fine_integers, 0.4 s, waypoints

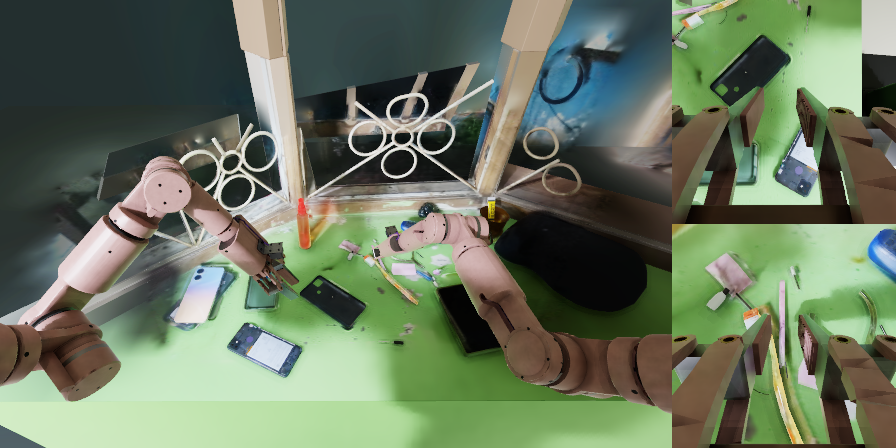R 686 -129 43, 57 15 -81, 26 -97 1, 25. L 484 99 150, 3 -50 -87, -100 -6 0, 30. Base. Camera 59 1 700, 75 0 -66, 0 -100 0
68574,-12876,4289,-28908,-3886,-9480,2461,48437,9867,15049,19890,-18709,5317,3000,0,0,0

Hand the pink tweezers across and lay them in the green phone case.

69258,-12448,3744,-28756,-3886,-9630,2367,48444,9873,15050,19886,-18711,5320,2884,-1,-3,1
